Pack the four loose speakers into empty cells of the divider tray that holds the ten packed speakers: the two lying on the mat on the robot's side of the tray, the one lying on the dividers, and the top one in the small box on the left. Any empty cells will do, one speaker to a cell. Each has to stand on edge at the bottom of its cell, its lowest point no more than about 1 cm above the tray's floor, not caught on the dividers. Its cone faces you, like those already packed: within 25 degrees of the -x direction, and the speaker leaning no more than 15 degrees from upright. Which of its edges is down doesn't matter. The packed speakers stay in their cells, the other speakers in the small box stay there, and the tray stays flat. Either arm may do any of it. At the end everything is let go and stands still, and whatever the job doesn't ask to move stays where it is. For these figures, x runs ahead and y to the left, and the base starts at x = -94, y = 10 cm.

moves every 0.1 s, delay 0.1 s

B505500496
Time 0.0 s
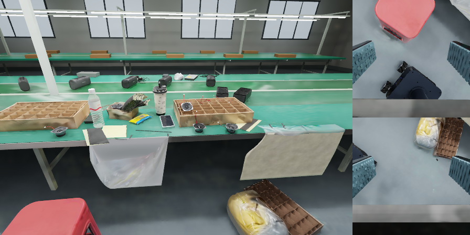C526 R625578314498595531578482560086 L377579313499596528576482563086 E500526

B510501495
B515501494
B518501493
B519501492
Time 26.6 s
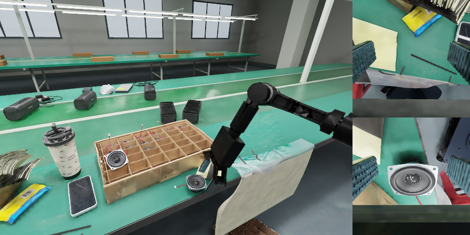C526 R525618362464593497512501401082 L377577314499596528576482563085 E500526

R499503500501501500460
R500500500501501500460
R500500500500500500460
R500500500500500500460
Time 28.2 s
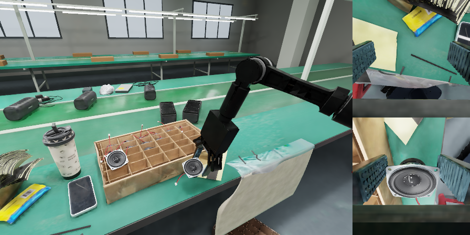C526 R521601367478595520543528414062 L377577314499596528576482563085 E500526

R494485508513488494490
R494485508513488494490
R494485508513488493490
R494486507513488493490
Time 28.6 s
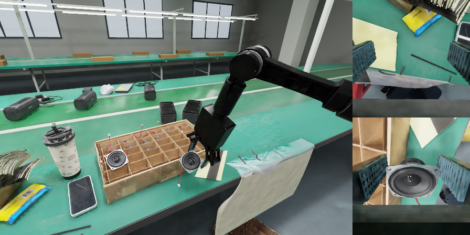C526 R518595371482592535561538431062 L377577314499596528576482563085 E500526

R494486507513488493490
R494486508514487493490
R495487508513488494490
R495487507513488494490
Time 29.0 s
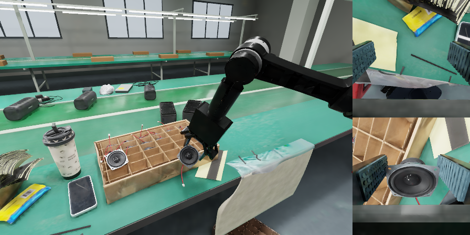C526 R515589373483586549577542452062 L377577314499596528576482563085 E500526

R495486507514488493490
R495487507513488493490
R495488507513488493490
R495488506513488494490
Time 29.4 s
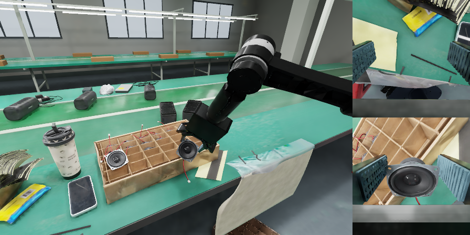C526 R513584376481576562588541477062 L377577314499596528576482563085 E500526

R496488506513488494490
R497489506513488493490
R498494503507494496490
hold
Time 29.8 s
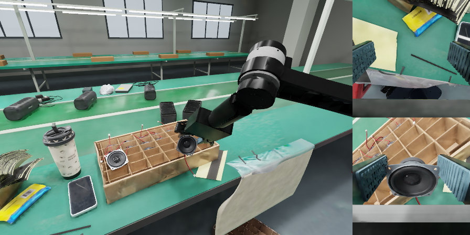C526 R512580378477567571594535497062 L377577314499596528576482563085 E500526

hold
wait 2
R495500509503497499490
R480500531510489496490
R465502551518482492490
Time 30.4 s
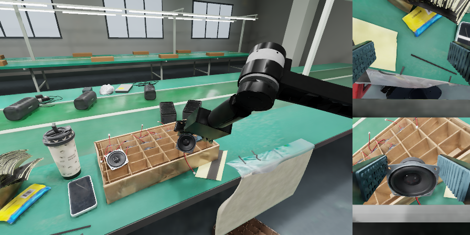C526 R508579385474562574594532506062 L377577314499596528576482563085 E500526

R457505556523478489490
R455510550524477487490
R462514535521480487490
R474513517513487491490
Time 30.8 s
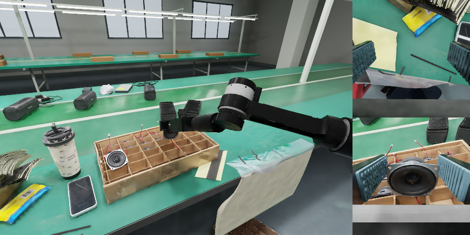C526 R490582406458542581589505544062 L377577314499596528576482563085 E500526

R490506506505496497490
R498501501
hold
hold
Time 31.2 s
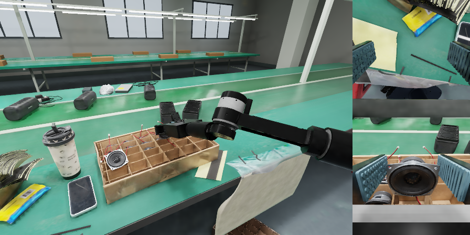C526 R488584407456539581588500548062 L377577314499596528576482563085 E500526

hold
R499506501
R498512501499499500490
R498509501
R499507500
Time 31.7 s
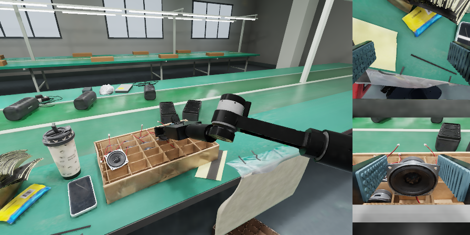C526 R487587408455540580588501548062 L377577314499596528576482563085 E500526

R500508500
R500511500
R500513500
R500514500
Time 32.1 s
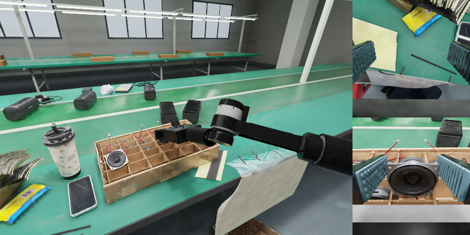C526 R487591408455540580587501548062 L377577314499596528576482563085 E500526

R500509500
R500510500
R500512500
R499511499
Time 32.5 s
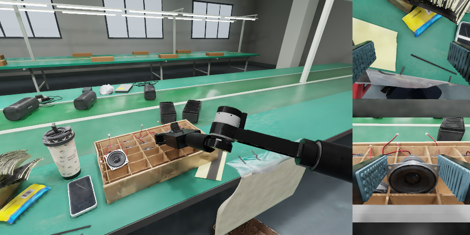C526 R487595408455540580587501549062 L377577314499596528576482563085 E500526

R499510499
R500511500
R500508500
R500505500
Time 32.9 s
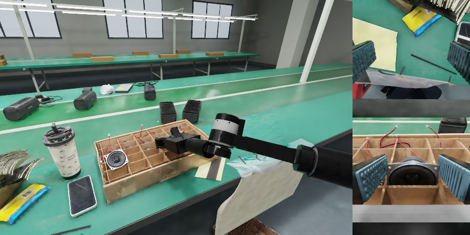C526 R487600408455540580588501548062 L377577314499596528576482563085 E500526

R500502500500500500514
R500500500500500500510
R499500500500500500509
hold
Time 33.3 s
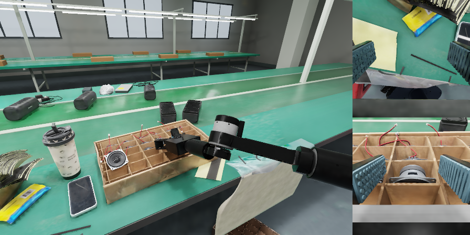C526 R487600408455540580587501548069 L377577314499596528576482563085 E500526

hold
hold
hold
R500494500500500500514
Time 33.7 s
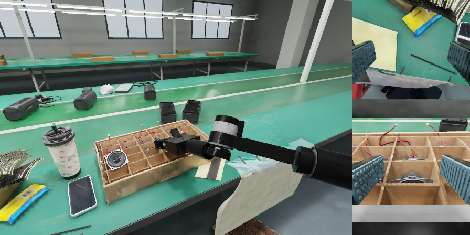C526 R487600408455540580587500548069 L377577314499596528576482563085 E500526

R500488500500500500514
R515475497500500500511
R528464495
R533462495
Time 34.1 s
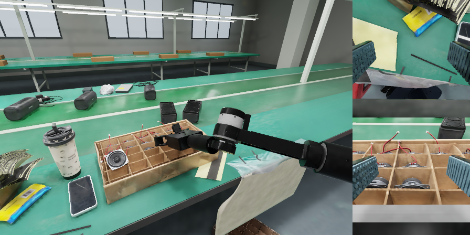C526 R492590406455540580587501549082 L377577314499596528576482563085 E500526

R535462496
R533464496
R533464496
R533465496
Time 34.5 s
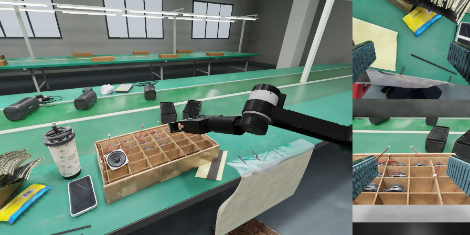C526 R506575404455540580587501549082 L377577314499596528576482563085 E500526

R531466495
R529468496
R528469496
R526472496
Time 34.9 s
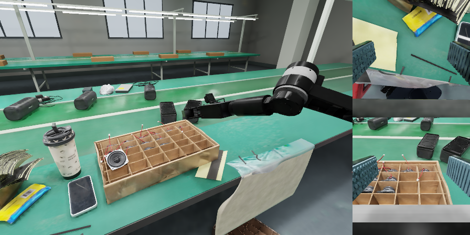C526 R518561402455540580587501549082 L377577314499596528576482563085 E500526

R524474496
R513485498
R503496500
hold
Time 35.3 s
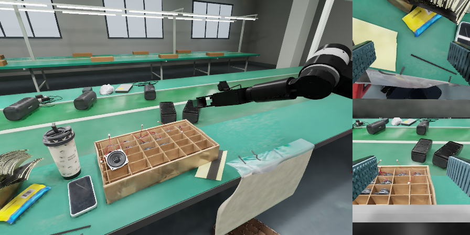C526 R525554401455539580588501548082 L377577314499596528576482563085 E500526

hold
L501499501
L502496505
L504493510499500501500
L507489515
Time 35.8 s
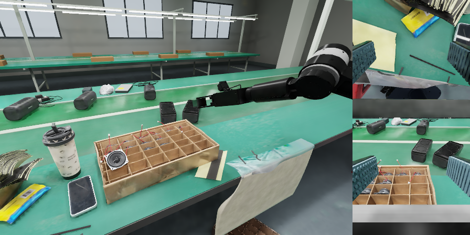C526 R525554401455539580587501548082 L377575316498596528576483563085 E500526

L512486520498500501500
L516485524
L521485527498501501500
L527486529497501502500
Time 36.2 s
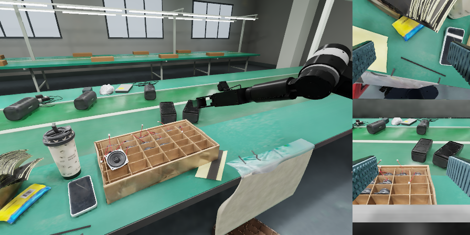C526 R525554401455539580587501548082 L384569326498597526576485564085 E500526

L533487532497501502500
L539489532498501501500
L544492531498501501500
L547496529497501501500
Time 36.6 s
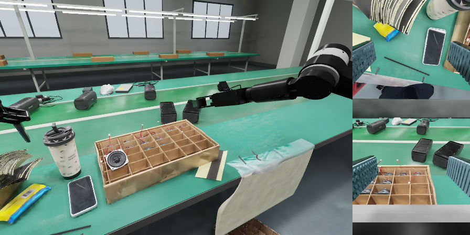C526 R525554401455539580587501548082 L399564340496597522576489564085 E500526

L551500527497502501500
L553504524497502501500
L552506520497501501500
L552509515497501501500
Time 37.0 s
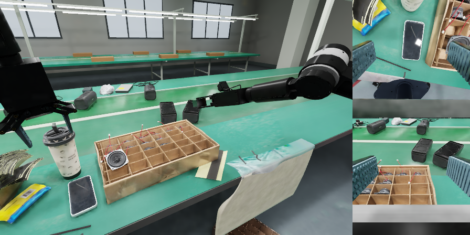C526 R525554401455539580588501548082 L421565351496598518577492563085 E500526

L548510512498501501500
L541510509498502501500
L533509505
L526508503
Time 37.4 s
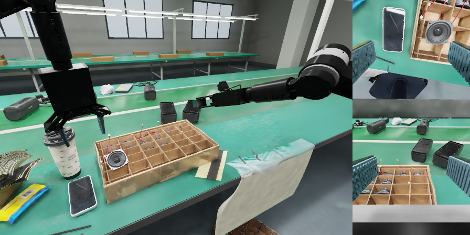C526 R525554401455539580588501548082 L439569355495599515578495562085 E500526

L515505502499500500500
L505502500
hold
hold
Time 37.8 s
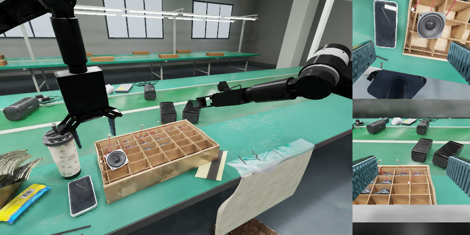C526 R525554401455539580588501548082 L443570355495599514578495562085 E500526

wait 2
L502518522
L504557560
L502568562
L500538528
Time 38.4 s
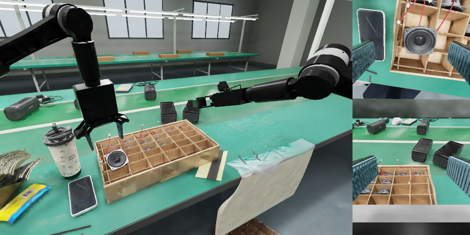C526 R525554401455539580588501548082 L443588373495599514578495562085 E500526

L500509504
hold
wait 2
L499506501501501498500
L498512503501501497500
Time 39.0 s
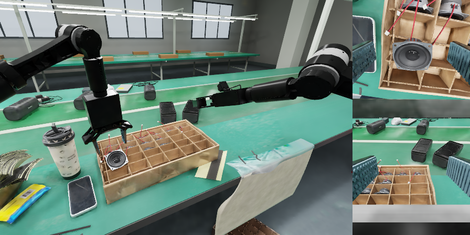C526 R525554401455539580588501548082 L444591374496599515579494561085 E500526

L498513504501501496500
L499509503501501497500
L499510502
L500513502
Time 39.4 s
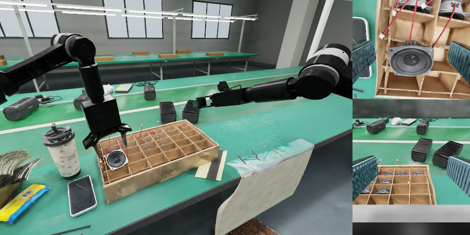C526 R525554401455539580588501548082 L443596376500599516579490560085 E500526

L499509501
L500505501
L500504501
L500503500500500500460
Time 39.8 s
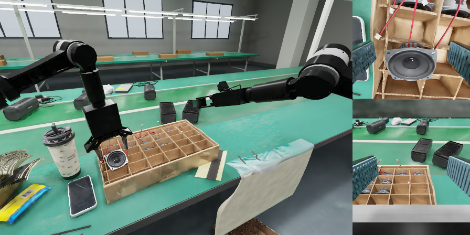C526 R525554401455539580588501548082 L443599376501599516579490560085 E500526

L500501500500500500460
L500500500500500500460
L500500500500500500460
L500500500500500500460
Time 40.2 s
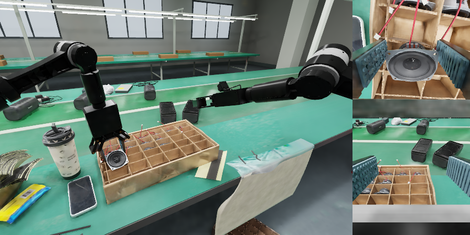C526 R525554401455539580588501548082 L443599376501599516579490560062 E500526

L500500500500500500460
L500488500
L500475500
L502477503507500505490
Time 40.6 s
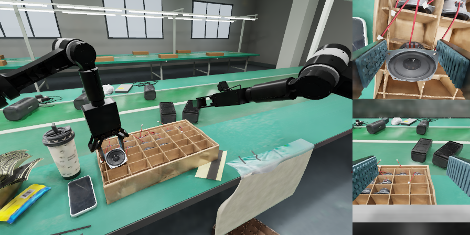C526 R525554401455539580588501548082 L443595376500599516579490561062 E500526

L504483506513501510490
L504487507515502512490
L505487507516502512490
L505488506515502512490
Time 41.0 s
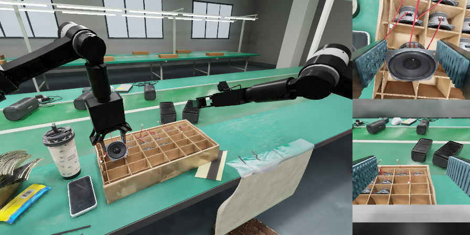C526 R525554401455539580588501548082 L445588379485592536581491557062 E500526

L504488506515502512490
L505489506515502512490
L504489506515502512490
L504489505515502512490
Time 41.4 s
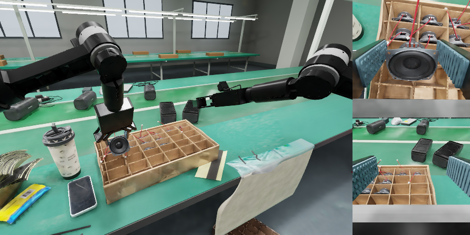C526 R525554401455539580588501548082 L446583382471578556584493554062 E500526

L505489505515502512490
L505491505515502512490
L505491505515502512490
L504491504515502512490
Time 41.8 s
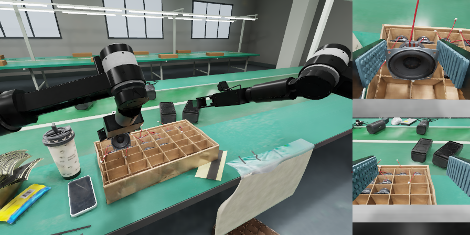C526 R525554401455539580588501548082 L448579384460557572586496550062 E500526

L504491504515502512490
L503496502508501507490
hold
hold
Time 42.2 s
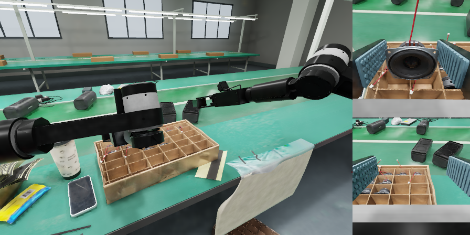C526 R525554401455539580588501548082 L449577385456542580588500548062 E500526

hold
hold
L506508507501499500490
L518523518502498501490
L521528517501499502490
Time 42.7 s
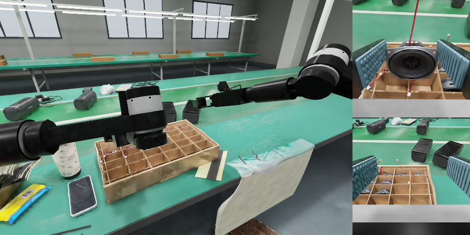C526 R525554401455539580587501548082 L452581389454540579587499550062 E500526

L511517507
L503504501
hold
hold
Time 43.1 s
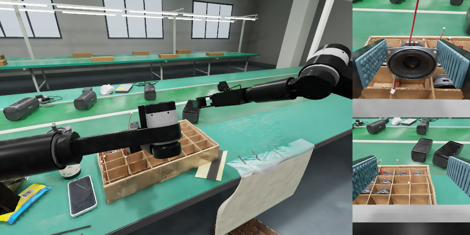C526 R525554401455539580588501548082 L455585391454540579587500550062 E500526

hold
L501505501
L501509502
L501510501
L500510500
L500512500
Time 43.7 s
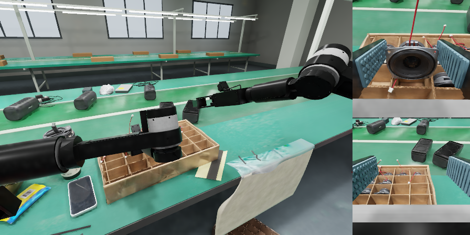C526 R525554401455539580588501548082 L455589391454540579587500550062 E500526

L500514500
L500514500
L500508500
L500508500
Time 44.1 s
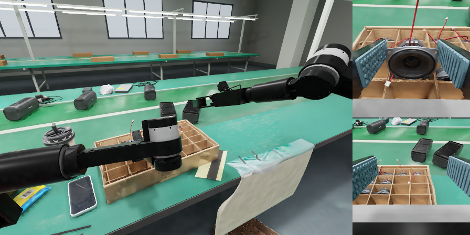C526 R525554401455539580588501548082 L456594391454540579587500550062 E500526

L500512500
L501511500
L501509500
L500510500
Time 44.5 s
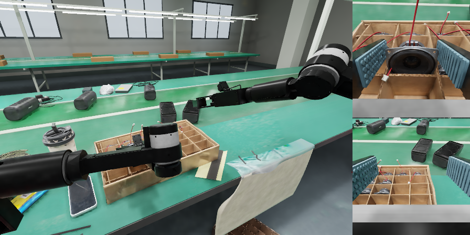C526 R525554401455539580588501548082 L455598391454540579587500550062 E500526

L500508500
L500505500
L500502500500500500514
L500500500500500500511
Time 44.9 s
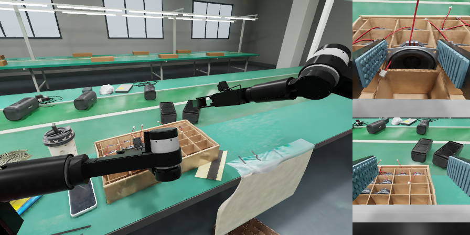C526 R525554401455539580588501548082 L455600391454540579587500550062 E500526

L500500500500500499510
L500500500500500499505
hold
hold
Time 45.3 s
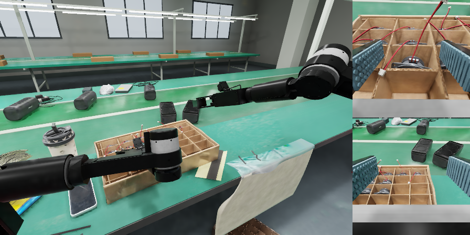C526 R525554401455539580588501548082 L456600391454540580587500550071 E500526

hold
L500494500500500500514
L500488500500500500514
L488476495499498498511
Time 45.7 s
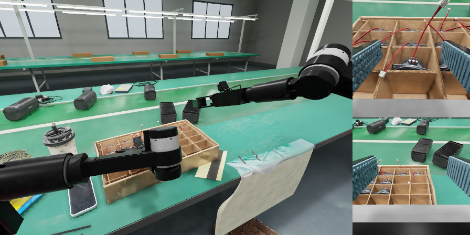C526 R525554401455539580588501548082 L456598391455540580587500550080 E500526

L475466490498496495500
L471463490498494494500
L471465490498494494500
L472466490498495494500
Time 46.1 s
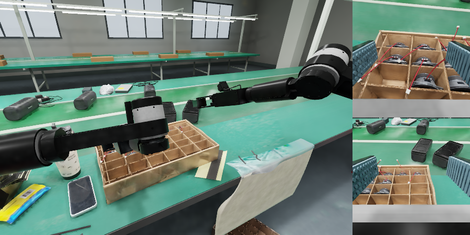C526 R525554401455539580588501548082 L445583387452546575583495556083 E500526

L472466490498495494500
L473468490498494494500
L473468490497494494500
L475470490497495494500
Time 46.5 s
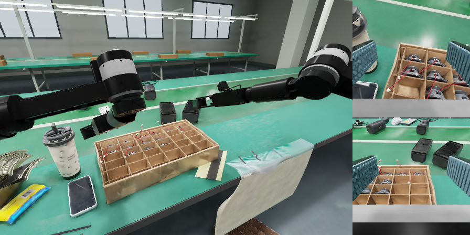C526 R525554401455539580588501548082 L433570382451553569577491563083 E500526

L476471490498495494500
L476472491498494494500
L477473491498494494500
L479475492498495494500
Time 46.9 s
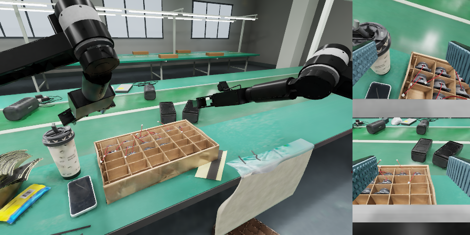C526 R525554401455539580588501548082 L423558378450560563571486569083 E500526

L481477492498495494500
L490488496499497497500
L497497499
hold
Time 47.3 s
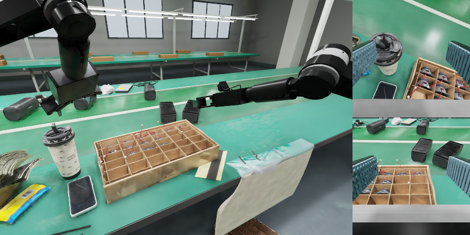C526 R525554401455539580588501548082 L418551376450563560567484573083 E500526

hold
L491502501498498497500
L467508502494491491500
L435518502490483484500
L410530496487477477500
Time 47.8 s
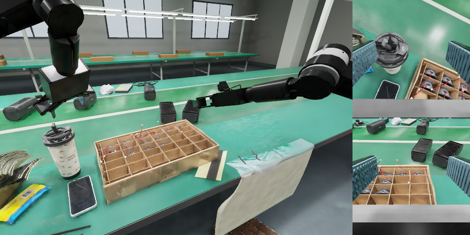C526 R525554401455539580588501548082 L404555377452574548555483582083 E500526

L395542485485472472500
L388552472484469469500
L390558458485468467500
L401559447487469467500
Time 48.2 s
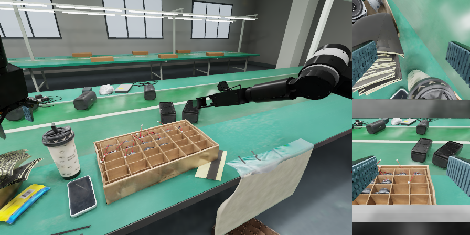C526 R525554401455539580588501548082 L358576366479597511507490599083 E500526

L417556441489471470500
L434548443492474474500
L453536452495480480500
L473521470498488489500
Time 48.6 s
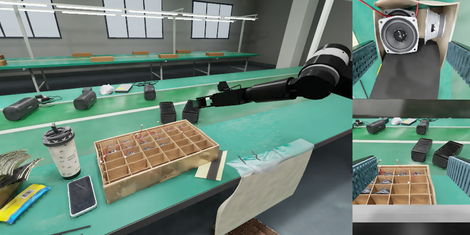C526 R524554401455539580587501548082 L328596342516599498468507595083 E500526

L490508488499495496500
L499502498
hold
hold
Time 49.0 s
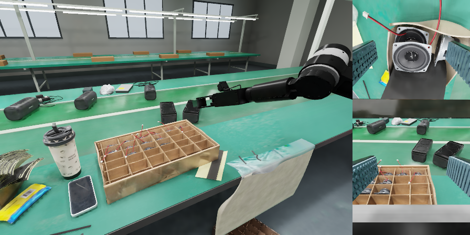C526 R525554401455539580588501548082 L326598340519598498465509593083 E500526

hold
L501505501501502502500
L503511501501504504500
L503513500501505505500
L502514499500503503500
